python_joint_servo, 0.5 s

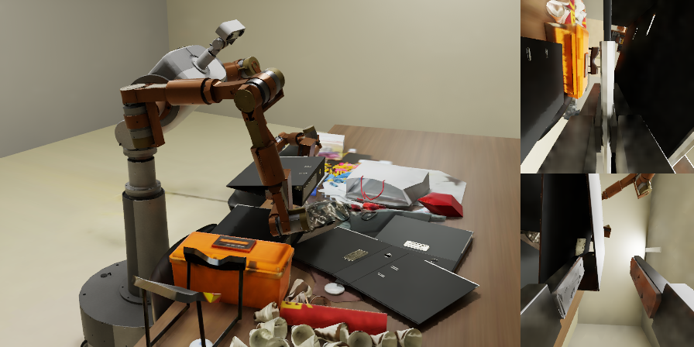R joints 56 59 -84 -85 67 -84 -78, 644 -252 309, -14 99 0, -7 -1 100, 36. L joints 23 64 -57 -104 -104 40 -32, 599 57 249, -4 -100 -1, 13 -1 99, 2. Base. Camera 1020 -1721 902, -28 90 -34, 95 30 0
right.servo_j([0.985, 1.027, -1.465, -1.485, 1.175, -1.468, -1.367])
right.gripper.move(0.036)
left.servo_j([0.402, 1.109, -0.990, -1.814, -1.813, 0.699, -0.554])
left.gripper.move(0.002)
base.move(0.000, 0.000, 0.000)

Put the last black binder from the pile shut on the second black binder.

right.servo_j([0.985, 0.995, -1.488, -1.463, 1.151, -1.501, -1.359])
right.gripper.move(0.048)
left.servo_j([0.428, 1.112, -0.967, -1.822, -1.782, 0.688, -0.526])
left.gripper.move(0.000)
